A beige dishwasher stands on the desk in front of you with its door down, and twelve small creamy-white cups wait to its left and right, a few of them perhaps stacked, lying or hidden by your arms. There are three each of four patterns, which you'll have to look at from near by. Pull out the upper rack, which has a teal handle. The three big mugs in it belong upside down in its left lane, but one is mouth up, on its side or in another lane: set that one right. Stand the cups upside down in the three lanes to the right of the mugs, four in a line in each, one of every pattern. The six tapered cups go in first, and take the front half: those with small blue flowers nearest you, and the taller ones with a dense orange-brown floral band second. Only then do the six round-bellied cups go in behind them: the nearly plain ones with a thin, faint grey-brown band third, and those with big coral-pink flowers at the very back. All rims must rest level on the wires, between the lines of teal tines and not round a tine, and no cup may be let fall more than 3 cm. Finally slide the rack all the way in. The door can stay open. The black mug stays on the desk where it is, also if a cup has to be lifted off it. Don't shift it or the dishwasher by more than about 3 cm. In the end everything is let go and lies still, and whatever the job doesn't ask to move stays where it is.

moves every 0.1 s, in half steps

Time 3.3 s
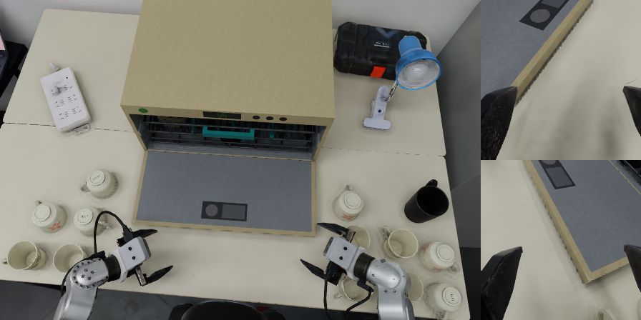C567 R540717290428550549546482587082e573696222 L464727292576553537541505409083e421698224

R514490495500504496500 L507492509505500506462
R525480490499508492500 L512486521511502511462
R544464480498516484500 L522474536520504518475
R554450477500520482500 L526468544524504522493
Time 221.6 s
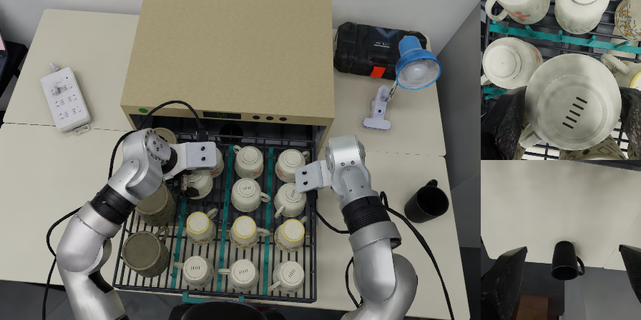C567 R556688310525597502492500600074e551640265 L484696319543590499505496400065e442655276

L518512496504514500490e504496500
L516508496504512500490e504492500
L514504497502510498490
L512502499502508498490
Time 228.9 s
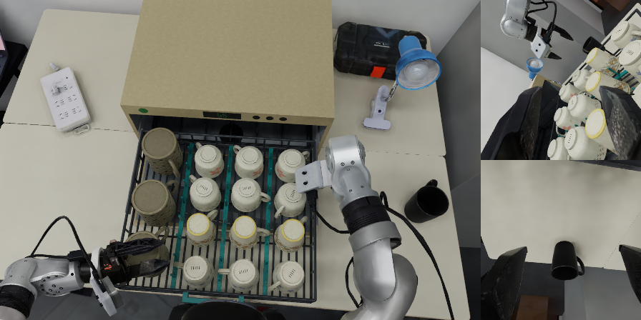C567 R556688310525597502492500600074e551640265 L475678278599503515505586449045e416656238

L495526466515504493500
L495528466515504491500
L496538460521502492500
L496546454527500491500
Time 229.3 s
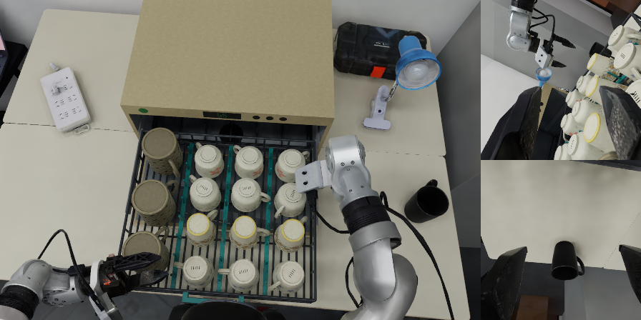C567 R556688310525597502492500600074e551640265 L474681272599495514510592461045e416656238

L497556446532496495500
L499564444532494499500
L501568446531488505500
L503566449527486509500
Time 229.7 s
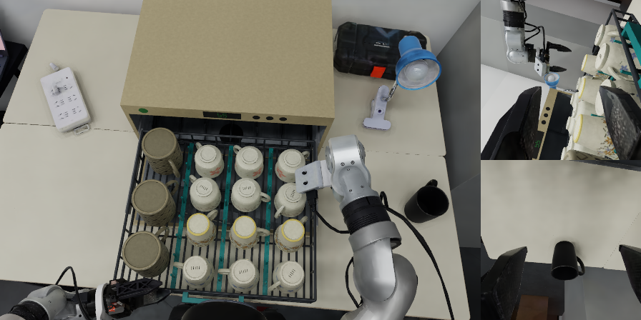C567 R556688310525597502492500600074e551640265 L474692264598493517510598481045e416656237

L503546466517488506500
L503540472511488509500
L504540474507488509500
L503544470507486511500
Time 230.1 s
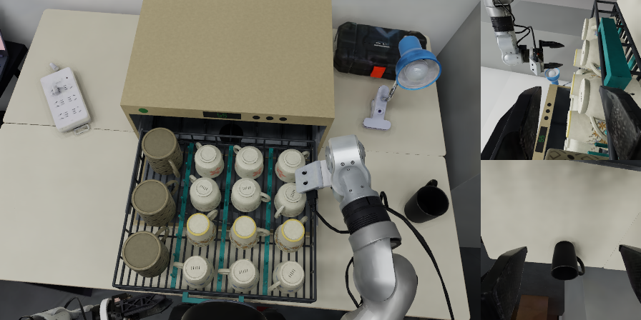C567 R556688310525597502492500600074e551640265 L474699261597496524506599492045e415657237

L502532478503490508500
L502526480501490508500
L502524482499492508500
L502524480499492508500
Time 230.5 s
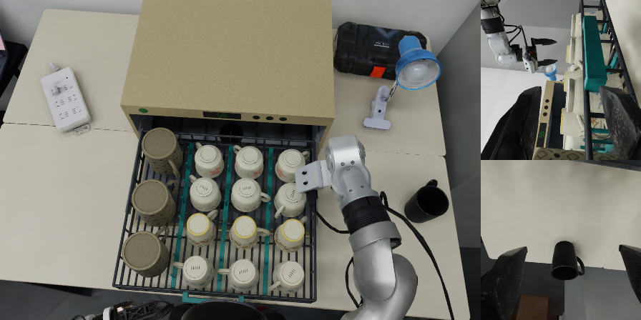C567 R556688310525597502492500600074e551640265 L474703259596500529501600497045e415658239

L502522482499492506500
L502520482497492506500
L502520482496492504500
L502520482497494506500
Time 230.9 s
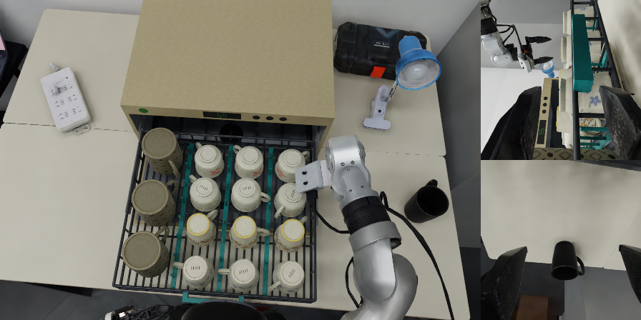C567 R556688310525597502492500600074e551640265 L475706258595502532497600500045e415659240

L502516482494494505500
L500510484494496503500
L501506486492498499500
L501504486492500499500
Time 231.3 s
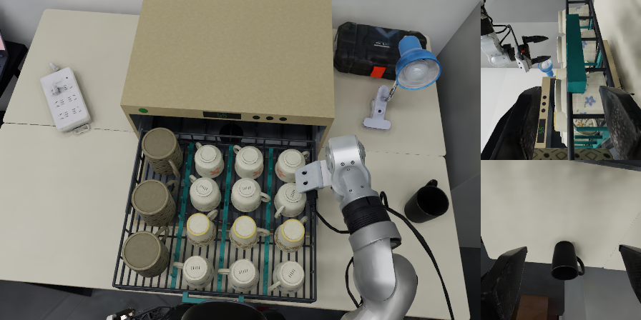C567 R556688310525597502492500600074e551640265 L475707258594503534496600502045e415660241

L501504486490500499500
L501504486490500499500
L501504490492500499500
L501502494
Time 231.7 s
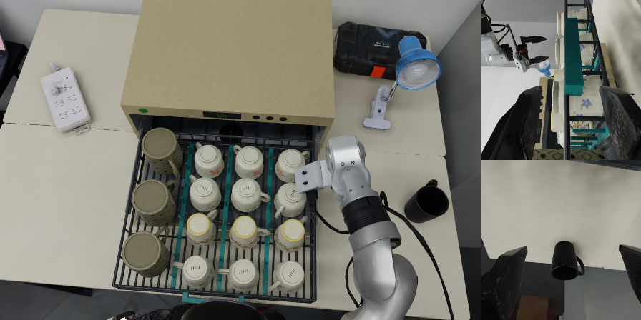C567 R556688310525597502492500600074e551640265 L475708257594504534496600498045e415660240

hold
hold
hold
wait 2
L509500505
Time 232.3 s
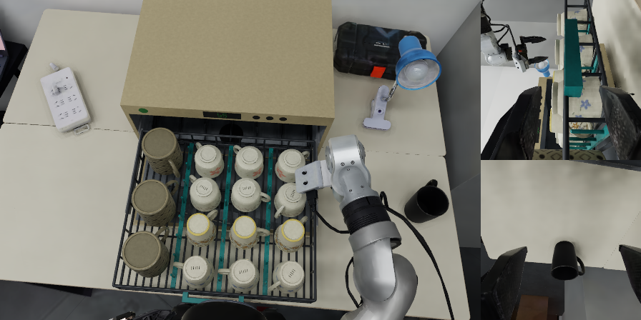C567 R556688310525597502492500600074e551640265 L475708256594505534496600497045e415660241

L519502512
L528502521
L533502529
L529502529
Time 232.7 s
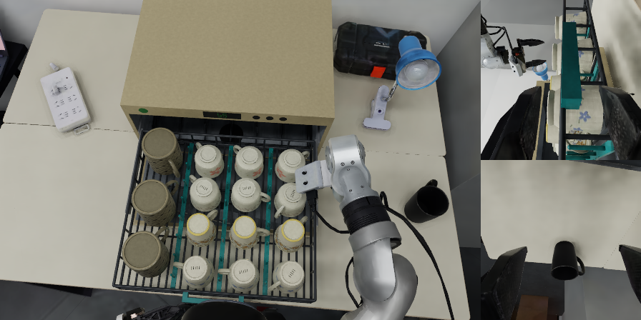C567 R556688310525597502492500600074e551640265 L480709258595505532496600496045e415662243

L525500526
L518500520
L514498517
L509498511
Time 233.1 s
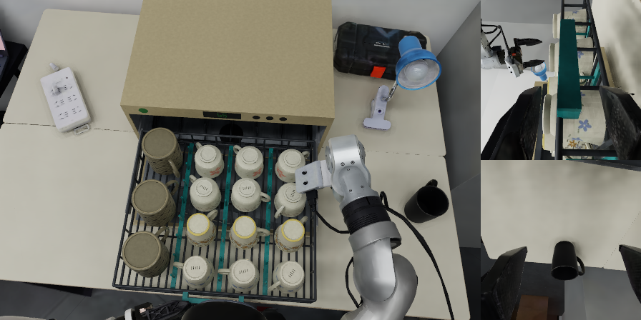C567 R556688310525597502492500600074e551640265 L483709261594505533496600496045e415664245

L505496510
L503496508504498498493
L501496508502498498493
L501496508502498500486
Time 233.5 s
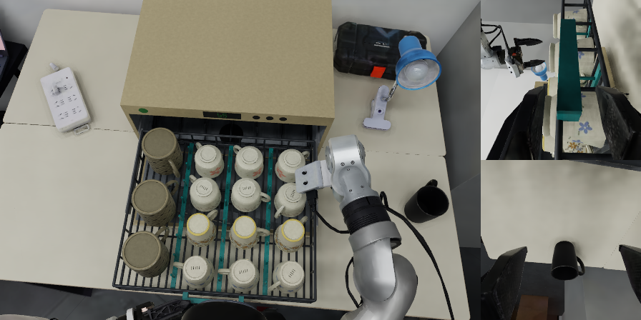C567 R556688310525597502492500600074e551640265 L483709261594505533496600496037e415665245

L499496508502498500486
L500498504502498500486
L500498502502498500486
L500498502502500500486
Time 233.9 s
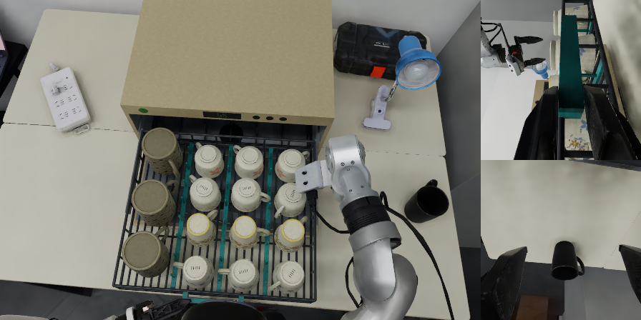C567 R556688310525597502492500600074e551640265 L483709262594505534496600497018e415664245

L500498500500500500489
L500500500500500500489
L500500500500500500493
L500500500500500500493
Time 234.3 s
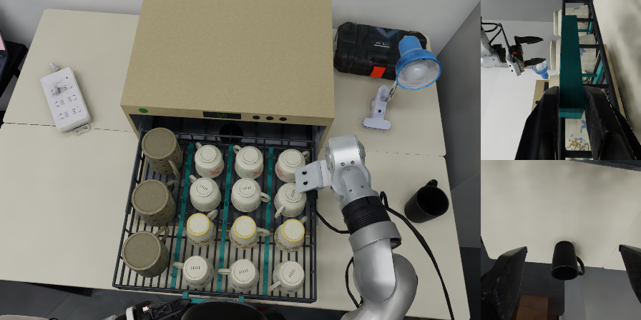C567 R556688310525597502492500600074e551640265 L483709262594505534496600497018e415664245

L501500510500500500493
L502500520
L502500544500496500490
L504498564502492500490
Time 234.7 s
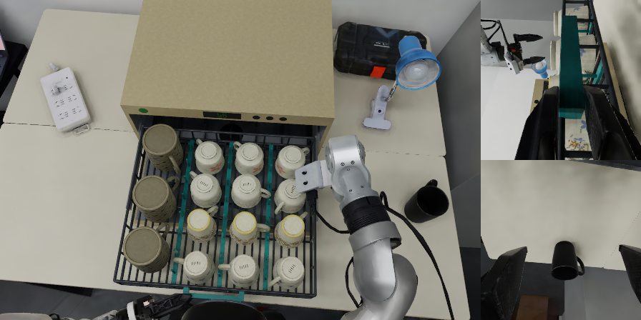C567 R556688310525597502492500600074e551640265 L484709265594505534496600497018e415664246

L506498582502488500490
L506498588500486500490
L505498574500488500490e503512512
L505498576500488500490e503514514
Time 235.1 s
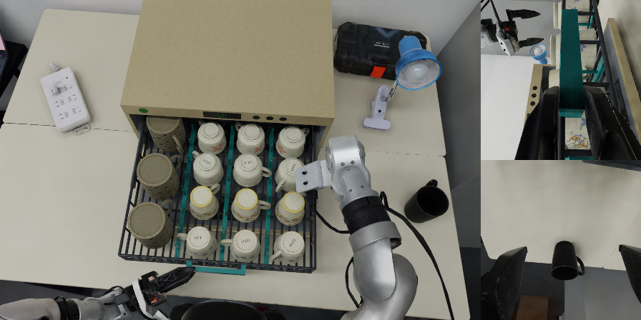C567 R556688310525597502492500600074e551640265 L484709278591504540497600496018e416666250

L506496582502488500490
L506496580502488502490
L506498580502486500490
L504498582500486500490
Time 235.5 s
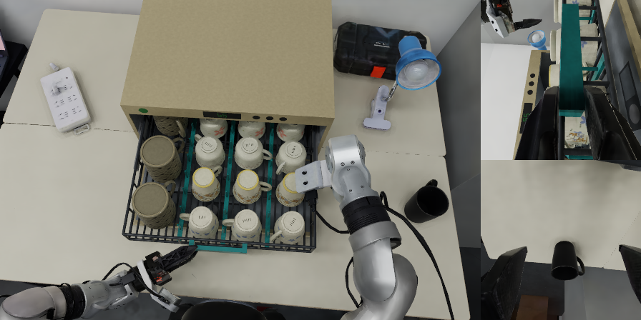C567 R556688310525597502492500600074e551640265 L485709290589504546497600496018e417668253

L504496580502486500490
L504496582502484502490
L504496584500484502490
L504496580502484502490
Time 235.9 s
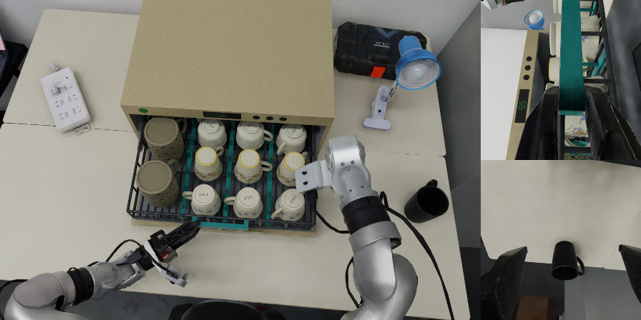C567 R556688310525597502492500600074e551640265 L486709303585504553497600496018e419670258

L504496582502484502490
L504496586502482500490
L502494582500482502490e516520523
L502494584500482502490e516522523
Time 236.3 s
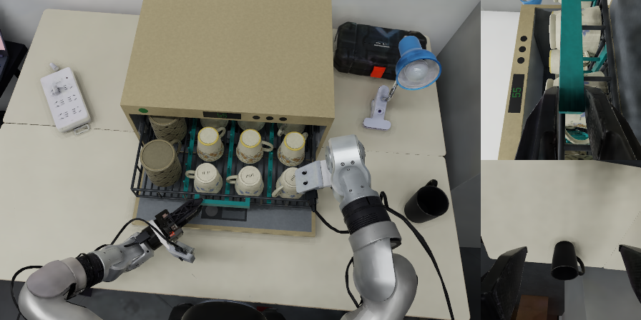C567 R556688310525597502492500600074e551640265 L487709315580504560497600496018e422673263

L504494586500482500490
L502494584502482502490
L502494584500480502490
L502494584500480500490
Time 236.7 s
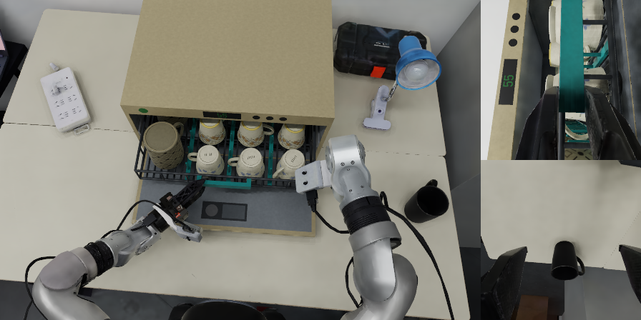C567 R556688310525597502492500600074e551640265 L487709328574504567498600497018e426676267

L502494582500480500490
L502494582500480500490
L502494584500480500490
L499492578498480502490
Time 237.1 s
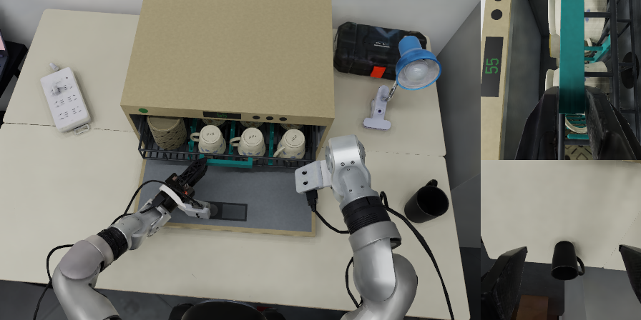C567 R556688310525597502492500600074e551640265 L488709341567504574498600497018e432679271

L501492570498482502490
L500494560498486500490
L500492558500486500490
L501492548500488500490
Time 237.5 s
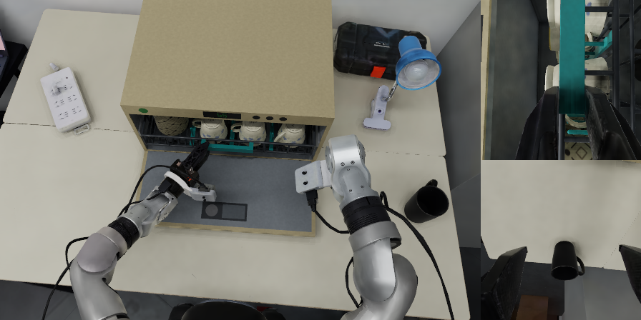C567 R556688310525597502492500600074e551640265 L488709350561504579498600497018e438681275

L500494540498490500490
L499494536498490500490
L501494530498492500490
L501494528498492500490
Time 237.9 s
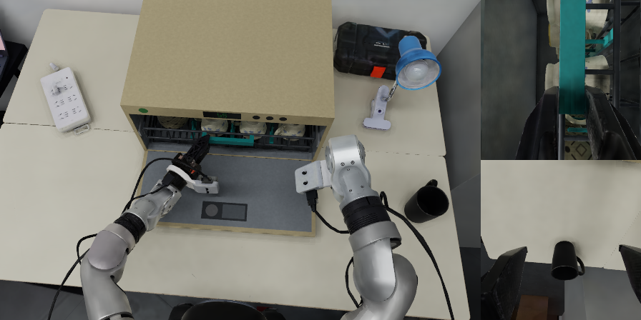C567 R556688310525597502492500600074e551640265 L488709355558504581498600496018e442683276

L500494526498492500490
L500494524498494500490
L500494522
L500494520498494500490
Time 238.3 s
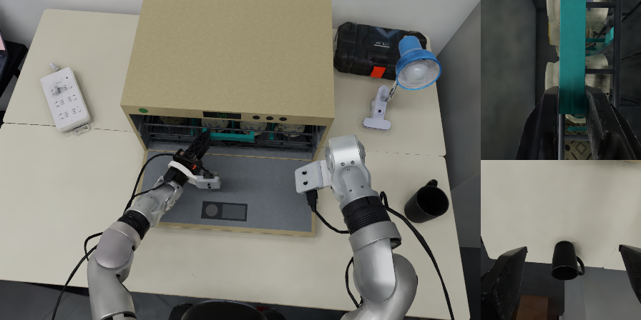C567 R556688310525597502492500600074e551640265 L488709358557504582498600496018e444684277

L500494516
L499494512
L501494510
L501494510
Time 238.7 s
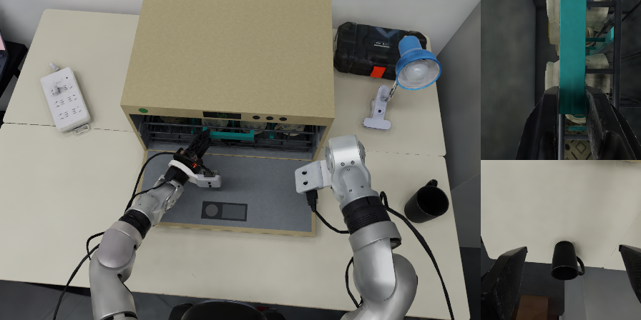C567 R556688310525597502492500600074e551640265 L488709358556504583498600496018e445684277

L501494510
L501494510
L501494506
L500494504
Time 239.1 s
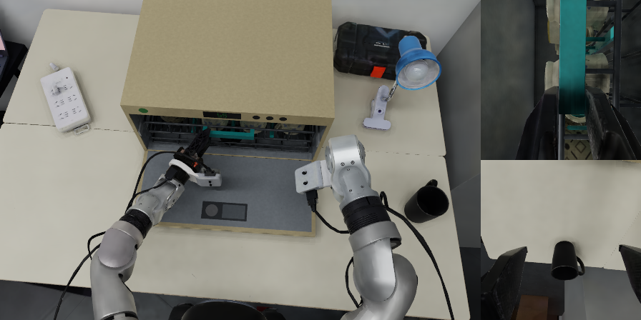C567 R556688310525597502492500600074e551640265 L488709359555505583498600496018e445684277

L500494504
L500494504
L500494504
L498494504
L498494504
L499494506
L498494504
L500494504
L500494504
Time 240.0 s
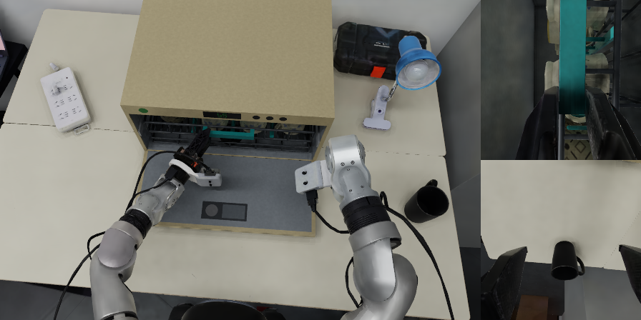C567 R556688310525597502492500600074e551640265 L488709359555505583498600495018e445684277

L500494504
L500494504502500500527
L500494504502500500527
L500490502504500500520
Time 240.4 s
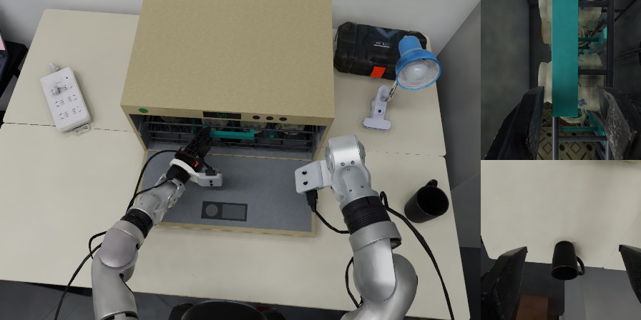C567 R556688310525597502492500600074e551640265 L489711359555507583497600493042e446684277

L496486502
L498488502
L498490502
L500494502
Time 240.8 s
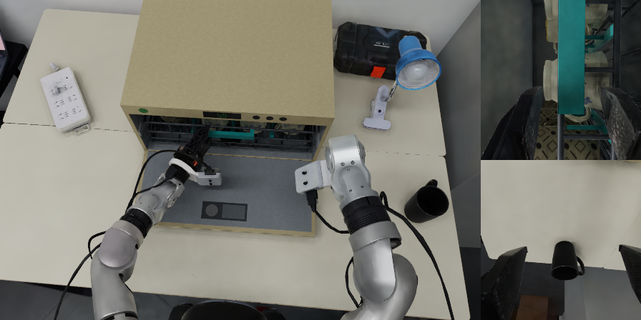C567 R556688310525597502492500600074e551640265 L488709359555506584497600495044e445684277

L497496486
L491498473
L491500451
L496508440
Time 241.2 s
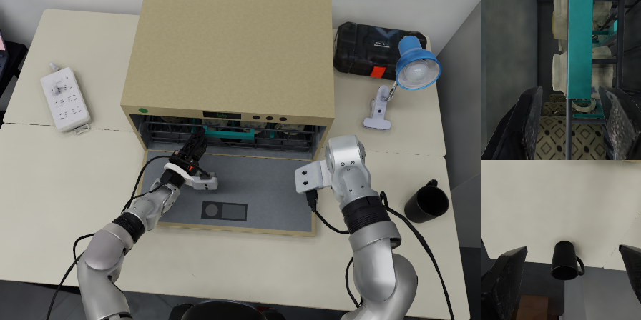C567 R556688310525597502492500600074e551640265 L485708355554504584498600496044e439681276

L497508448
L502508454
L498506460
L497506464
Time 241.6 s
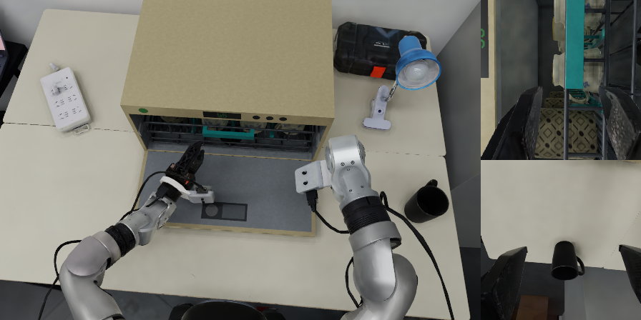C567 R556688310525597502492500600074e551640265 L484708348554505584498600496044e433679273

L499506470
L500506474
L500506480
L498506482
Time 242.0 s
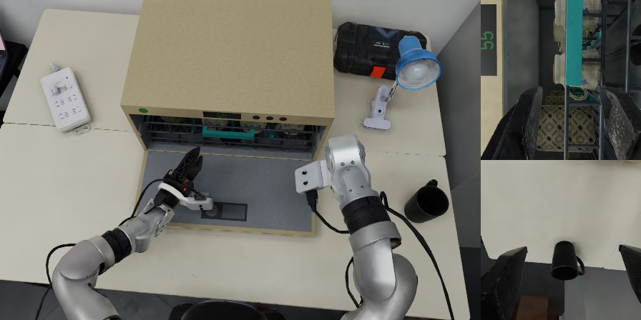C567 R556688310525597502492500600074e551640265 L484708344554505584498600496044e431678271

L498506482
L496506480
L498506482
L501506488
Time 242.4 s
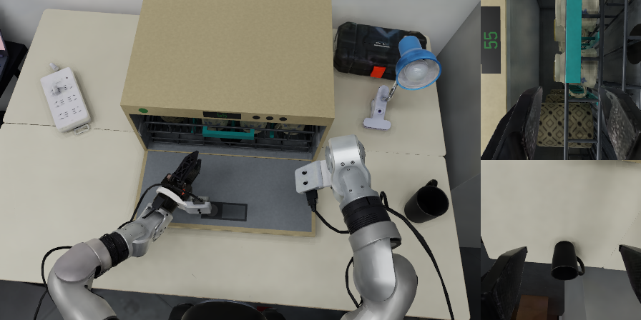C567 R556688310525597502492500600074e551640265 L483708342554505584498600496044e430678270

L501506492
L501506494
L501506494
L502506496
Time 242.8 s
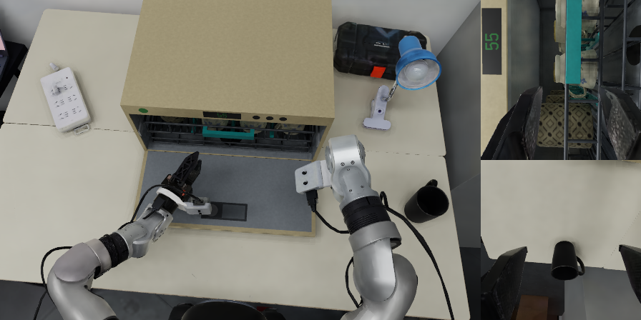C567 R556688310525597502492500600074e551640265 L483708342554505584498600496044e430678270

L502506496
L500504498
hold
hold
